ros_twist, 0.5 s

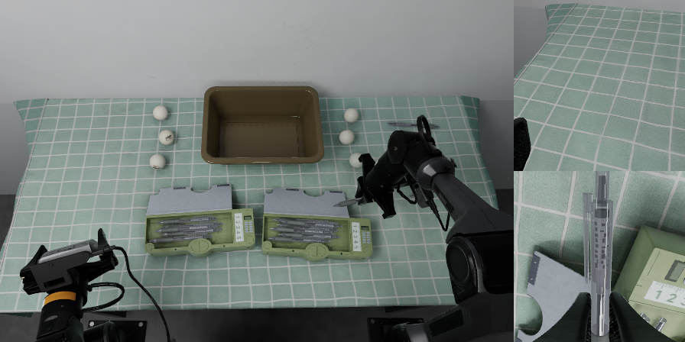R 297 -245 94, -5 15 -99, -97 -23 1, 10. L 178 348 182, 86 29 -43, 30 -95 -5, 99. Camera 4 12 871, 42 -2 -91, -2 -100 1

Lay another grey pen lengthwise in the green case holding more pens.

right_twist: {linear: {x: -0.068, y: 0.121, z: 0.002}, angular: {x: 0.03, y: 0.11, z: -0.27}}
right_gripper: {position: 0.003}
left_twist: {linear: {x: 0.000, y: 0.000, z: 0.000}, angular: {x: 0.00, y: 0.00, z: 0.00}}
left_gripper: {position: 0.100}
